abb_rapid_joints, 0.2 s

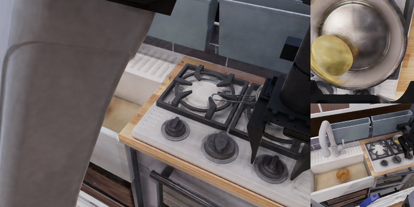R joints -31 116 84 -59 0 -32, 271 -191 19, -2 1 -100, 1 -100 -1, 52. Camera 11 -155 351, 61 37 -70, 50 -87 -3
MoveAbsJ [-31.2,115.8,83.6,-59.2,0.2,-31.5], vmax, fine, tool0;
g_MoveTo 52.5;

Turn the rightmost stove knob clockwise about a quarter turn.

MoveAbsJ [-31.2,115.8,83.6,-59.1,0.2,-31.5], vmax, fine, tool0;
g_MoveTo 12.8;
